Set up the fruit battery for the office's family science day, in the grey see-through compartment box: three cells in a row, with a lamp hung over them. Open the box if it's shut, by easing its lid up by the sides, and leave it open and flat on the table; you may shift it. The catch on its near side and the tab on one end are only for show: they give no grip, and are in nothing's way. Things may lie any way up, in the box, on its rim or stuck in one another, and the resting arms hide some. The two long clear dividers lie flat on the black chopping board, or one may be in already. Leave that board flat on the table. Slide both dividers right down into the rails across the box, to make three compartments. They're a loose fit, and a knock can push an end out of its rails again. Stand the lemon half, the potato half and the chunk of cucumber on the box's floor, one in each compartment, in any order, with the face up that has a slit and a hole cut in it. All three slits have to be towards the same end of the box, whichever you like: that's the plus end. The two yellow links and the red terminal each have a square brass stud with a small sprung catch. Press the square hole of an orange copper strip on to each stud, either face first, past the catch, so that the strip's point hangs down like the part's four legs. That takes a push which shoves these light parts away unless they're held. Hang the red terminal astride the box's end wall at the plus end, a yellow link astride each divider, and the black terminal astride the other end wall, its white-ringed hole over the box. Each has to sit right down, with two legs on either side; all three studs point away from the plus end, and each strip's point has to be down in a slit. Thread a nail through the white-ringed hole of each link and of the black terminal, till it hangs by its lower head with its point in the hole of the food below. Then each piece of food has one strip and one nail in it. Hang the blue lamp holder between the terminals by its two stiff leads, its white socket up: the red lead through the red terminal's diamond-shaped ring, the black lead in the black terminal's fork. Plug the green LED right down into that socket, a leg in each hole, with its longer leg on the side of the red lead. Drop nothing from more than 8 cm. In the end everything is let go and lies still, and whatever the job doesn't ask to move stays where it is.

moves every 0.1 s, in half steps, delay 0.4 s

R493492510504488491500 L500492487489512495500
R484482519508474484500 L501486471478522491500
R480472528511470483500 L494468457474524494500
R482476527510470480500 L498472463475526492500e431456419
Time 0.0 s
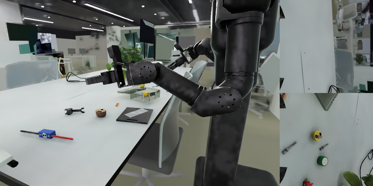C515 R546539545420559508509500600094e659525504 L441533436415523547549503587095e568535372

R480478526510470480500 L496472462475526492500e428446420
R480476526512470481500 L494474462475526492500
R480476526512470481500 L496476462475526492500
R482478527510470480500 L496480462473526491500
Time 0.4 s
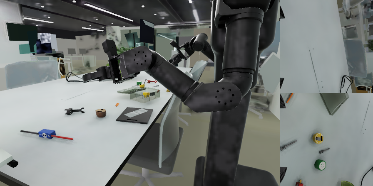C515 R543536549427568497491495599094e656519522 L442532431425536556563511577095e559531362

R482478527510472480500 L496480462473526491500
R481478529510472480500 L496478462473526491500
R482478527510470480500 L496480462474526489500
R483478530512470481500 L496480462474526489500
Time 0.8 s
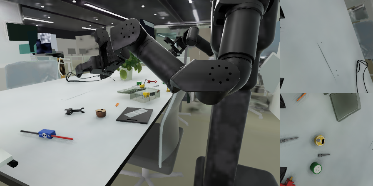C515 R540531553439578487468491594094e650504544 L442528424440552561578519560095e546518347

R482478527512470481500 L496480462473524491500
R482478527510472480500 L495480460473524491500
R481478529510472480500 L496480462473526491500
R480476528510470480500 L494480462473526491500
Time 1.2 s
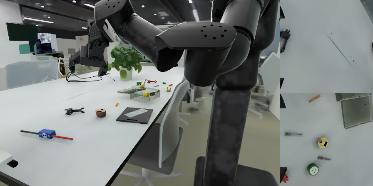C515 R536527558455587481446491584094e642486557 L442524416458567561590521539095e535501337

R477476524509470482500 L494478462476526490500
R477476524509472482500 L495478460476524490500
R479476525509472482500e435480501 L494478459473524491500
R479474525509470482500e437464502 L495478464475526492500
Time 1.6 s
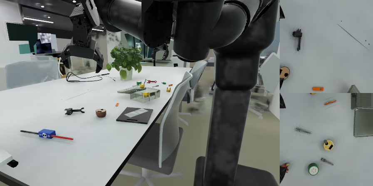C515 R533523563473594479428495569094e631477561 L443521409475581553597519516095e528487335

R480474528510472480500 L496480467476526490500
R480474528512472481500 L495480464476526490500
R488482519507484490500 L495486479487514496500
R497492510 L495488482488510496500e487466509
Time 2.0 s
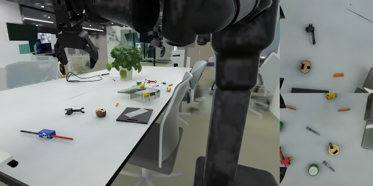C515 R530518568491598481414502551094e617475562 L443517401491591540599513494095e522480338

Re502480501 L501490476483516494500e485460513
Re502476501 L498486472483516494500
R501496503 L495490487491508496500
L497494492493506496500
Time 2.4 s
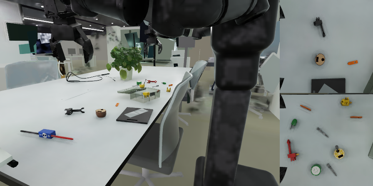C515 R527514572503599486408508538094e608466562 L442513395500596529597506479095e518476342

L500494487492508498500e496474504
L499492488492508498500e496470504
Re500478500 L497492483490508497500
Re500474500 L500492487491508496500
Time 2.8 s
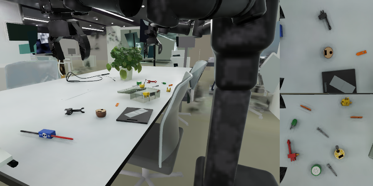C515 R527514572503599486408508538094e609463562 L443512391507598518595499468095e515470345

R504498506 L499494488493508496500
R501500503 L498494490495504497500
L499498497
hold
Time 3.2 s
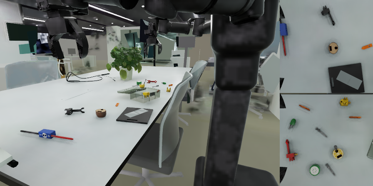C515 R526514572503599486408508538094e609461562 L443510389510599512593495463095e514466347

hold
hold
hold
R499512475496500503500 L519510520504500500500
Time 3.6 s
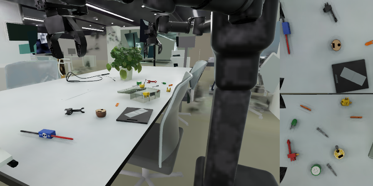C515 R527514572503599486408508538094e609460562 L443510387512599509592492460095e513463348

R499526448492500507500 L538522541508500502500
R501534434492498507500 L548530548508502502500
R502522456494498504500 L533520532
R502520454493498505500 L533518532505502498500e510492485
R500526446491500509500 L540522542509500500500e512490481
R501534434492500507500 L547526545506502501500
